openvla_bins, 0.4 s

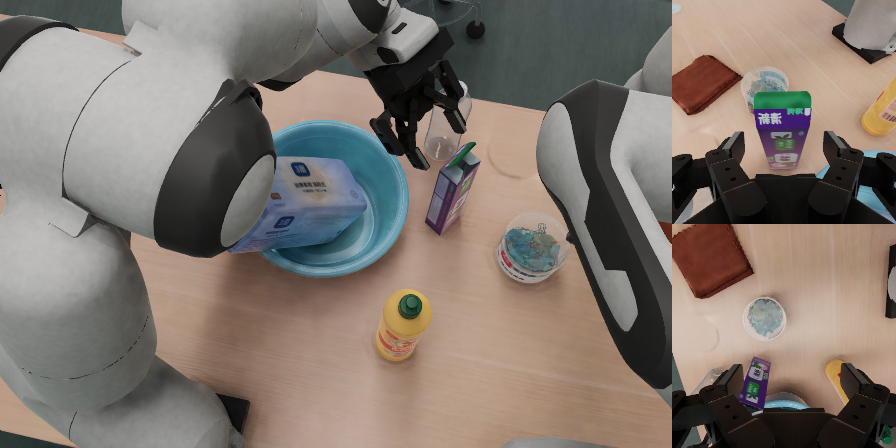R 287 -23 818, -6 40 92, -30 87 -40, 85. L 144 -111 978, 52 72 46, -69 67 -27, 70. Camera 1061, 0 -38 -92

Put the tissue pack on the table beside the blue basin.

83 127 141 119 122 166 82 95 105 115 129 112 152 199
